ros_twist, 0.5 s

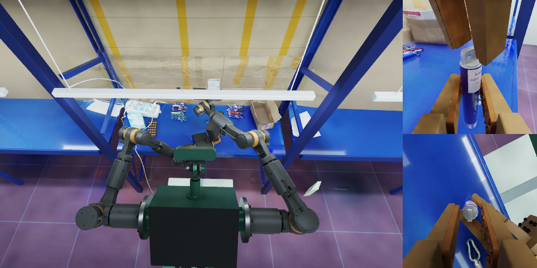R 505 -113 118, -12 -23 -96, -90 44 1, 14. L 502 -107 81, 36 -92 -15, -93 -37 1, 12. Camera -168 -45 1219, 53 3 -85, 3 -100 -2

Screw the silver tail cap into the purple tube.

right_twist: {linear: {x: 0.052, y: -0.002, z: 0.053}, angular: {x: 0.00, y: 0.00, z: -0.01}}
right_gripper: {position: 0.035}
left_twist: {linear: {x: 0.000, y: 0.000, z: 0.000}, angular: {x: 0.00, y: 0.00, z: 0.00}}
left_gripper: {position: 0.000}
